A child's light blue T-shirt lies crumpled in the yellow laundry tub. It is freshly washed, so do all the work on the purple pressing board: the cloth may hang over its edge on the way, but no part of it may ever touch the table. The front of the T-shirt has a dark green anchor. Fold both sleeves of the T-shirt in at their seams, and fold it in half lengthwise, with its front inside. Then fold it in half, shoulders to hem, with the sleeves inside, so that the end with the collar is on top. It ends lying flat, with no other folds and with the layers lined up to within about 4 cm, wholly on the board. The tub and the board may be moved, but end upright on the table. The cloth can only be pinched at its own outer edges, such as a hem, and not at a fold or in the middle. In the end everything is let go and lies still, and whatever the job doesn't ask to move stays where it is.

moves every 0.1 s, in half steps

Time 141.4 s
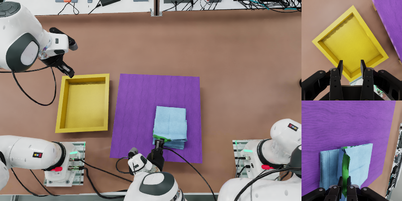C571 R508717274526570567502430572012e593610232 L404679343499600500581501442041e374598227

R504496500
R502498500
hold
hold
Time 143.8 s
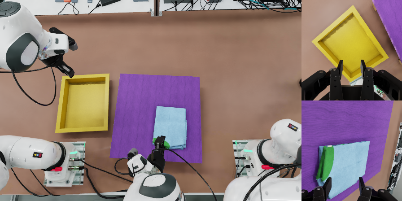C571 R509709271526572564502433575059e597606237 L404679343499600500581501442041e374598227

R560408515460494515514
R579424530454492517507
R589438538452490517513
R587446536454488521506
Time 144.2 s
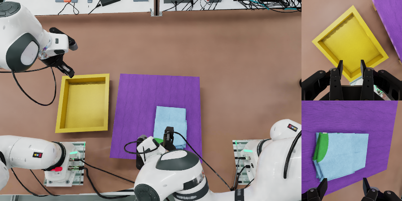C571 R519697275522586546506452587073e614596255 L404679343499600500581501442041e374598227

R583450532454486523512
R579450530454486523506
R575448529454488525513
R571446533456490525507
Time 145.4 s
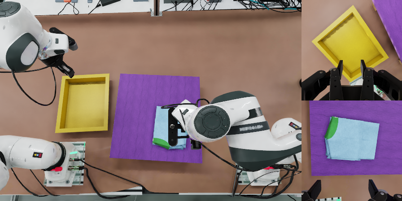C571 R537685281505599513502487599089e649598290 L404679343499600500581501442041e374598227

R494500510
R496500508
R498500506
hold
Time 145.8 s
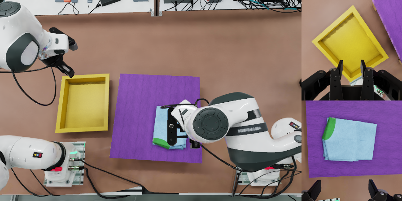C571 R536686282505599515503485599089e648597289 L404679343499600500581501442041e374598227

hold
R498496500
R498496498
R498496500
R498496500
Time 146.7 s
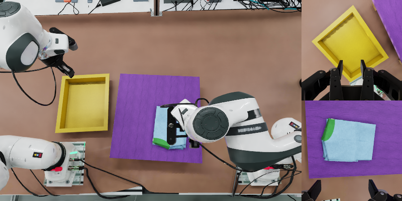C571 R536685282505599515504485599089e648597289 L404679343499600500581501442041e374598227

hold
hold
hold
hold
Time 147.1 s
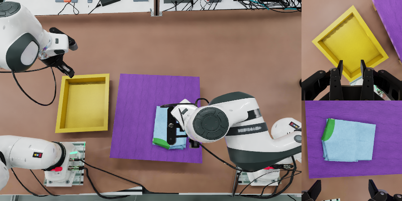C571 R536685282505599515504485599089e648597289 L404679343499600500581501442041e374598227

hold
hold
hold
hold
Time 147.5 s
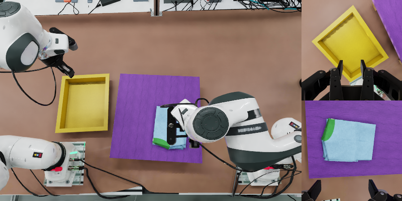C571 R536685282505599515504485599089e648597289 L404679343499600500581501442041e374598227

done
